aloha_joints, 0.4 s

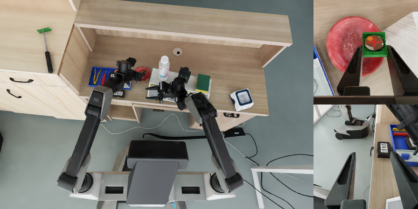R joints 25 155 -87 -60 67 -15, 426 27 137, -3 100 -3, 100 3 0, 45. L joints -18 163 -128 -1 -19 -8, 589 69 63, 56 -57 -60, -43 -82 38, 30. Camera 54 -10 1018, 33 -1 -94, 0 -100 1
[-0.315, 2.853, -2.225, -0.026, -0.337, -0.142, 0.29, 0.435, 2.706, -1.525, -1.051, 1.175, -0.265, 0.43]

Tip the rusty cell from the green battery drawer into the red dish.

[-0.316, 2.863, -2.253, -0.006, -0.339, -0.600, 0.00, 0.435, 2.706, -1.525, -1.051, 1.175, -0.265, 0.43]
